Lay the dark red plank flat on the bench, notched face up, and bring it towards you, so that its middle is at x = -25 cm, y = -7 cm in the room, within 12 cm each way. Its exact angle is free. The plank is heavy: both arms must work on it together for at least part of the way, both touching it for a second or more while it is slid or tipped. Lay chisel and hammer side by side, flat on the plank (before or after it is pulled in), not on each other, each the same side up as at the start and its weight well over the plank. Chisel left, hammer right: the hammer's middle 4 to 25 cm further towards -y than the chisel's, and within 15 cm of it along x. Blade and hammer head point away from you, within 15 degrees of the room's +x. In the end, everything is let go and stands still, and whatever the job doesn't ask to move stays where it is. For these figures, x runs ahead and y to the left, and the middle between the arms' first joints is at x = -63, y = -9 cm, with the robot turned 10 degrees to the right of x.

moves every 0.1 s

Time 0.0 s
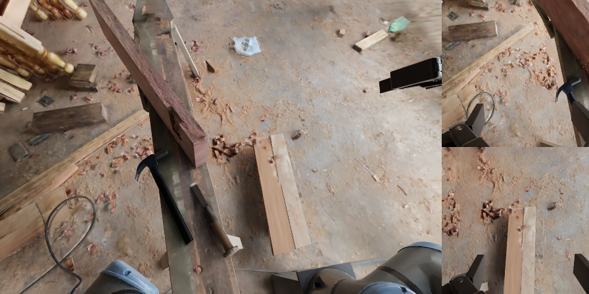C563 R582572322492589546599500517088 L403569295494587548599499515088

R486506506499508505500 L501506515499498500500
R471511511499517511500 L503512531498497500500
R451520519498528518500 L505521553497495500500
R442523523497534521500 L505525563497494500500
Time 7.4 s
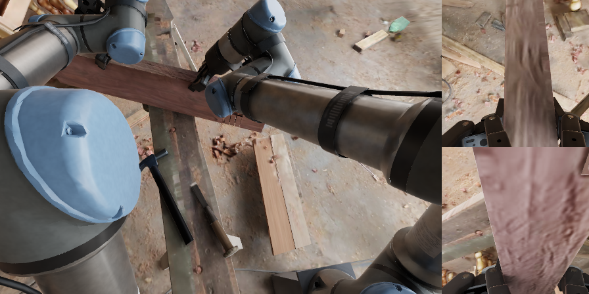C563 R482633375445583512478500402047 L409634392445583511522501598046

R519496502501480501490 L511494452501481501490
R517496503500480501490 L513494452501481501490
R516496503501480501490 L515494451501481501490
R514496502501481501490 L515494453501482501490
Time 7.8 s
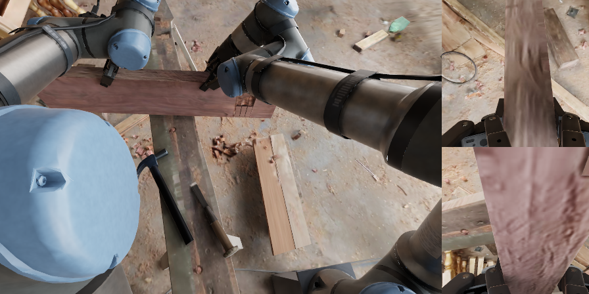C563 R489633376444583498503500400047 L414634374443582497497501600046

R512496502501483501490 L516495456501483501490
R509496502500485501490 L514495463501485500490
R508496502500487501490 L514496468501487500490
R505497501500490501490 L512496476501490500490
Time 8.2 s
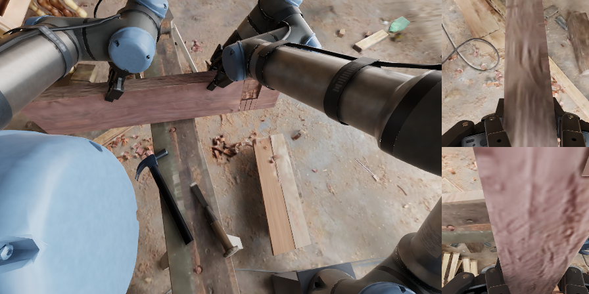C563 R493633376445582487522499402047 L419633360445582487479501598046

R504498501501492501490 L509497480501492501490
R501499501501495501490 L506497487501495501490
R501499501501496501490 L504498491501497500490
R499500501 L502500497
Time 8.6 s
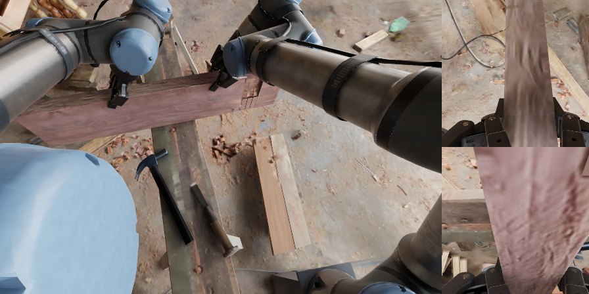C563 R494634376446582484528500404047 L422634355445582483472501596046

R499502502 L501502499
R498503502 L500502501
R499503501 L500503501
R499503501 L500503501
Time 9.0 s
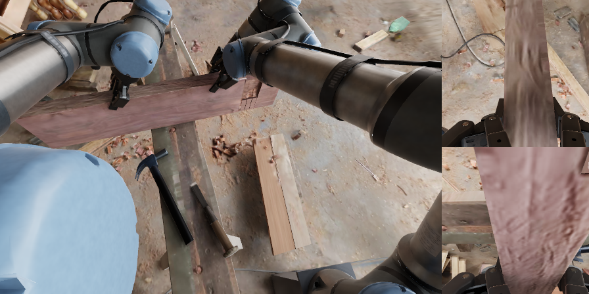C563 R494636376446582484528500404047 L422635355446582484472501596046

R499502501 L500504501
R499502501 L500503501
R499502501 L500503501
R499502501 L500502501
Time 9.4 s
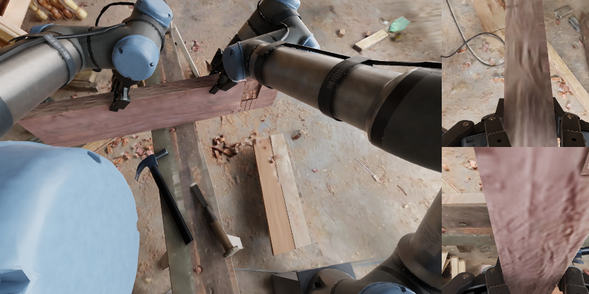C563 R494637376446582484528500404047 L422637355446582484472501596046

R499501501 L500502501
hold
hold
hold
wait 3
